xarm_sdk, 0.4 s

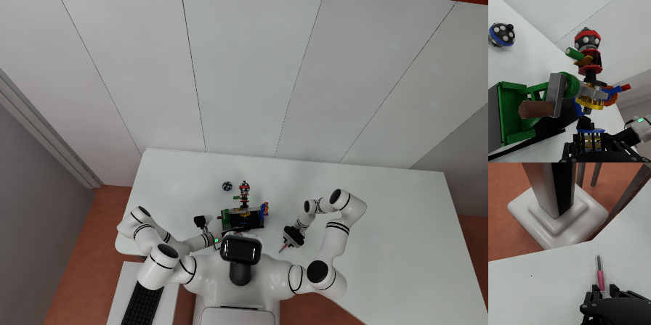R 237 -212 28, -20 18 -96, 66 75 0, 21. L 263 6 126, 48 -76 -44, -18 -58 80, 41. Camera -161 6 1423, 51 2 -86, 8 -100 3
right.set_servo_cartesian([237.3, -211.9, 27.7, 179.9, -15.2, 138.4])
right.set_gripper_position(293)
left.set_servo_cartesian([263.0, 5.8, 126.1, 118.9, -24.7, 19.6])
left.set_gripper_position(563)

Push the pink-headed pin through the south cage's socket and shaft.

right.set_servo_cartesian([234.3, -208.7, 16.1, 179.8, -15.4, 138.5])
right.set_gripper_position(288)
left.set_servo_cartesian([263.1, 6.0, 126.0, 118.9, -24.7, 19.6])
left.set_gripper_position(0)
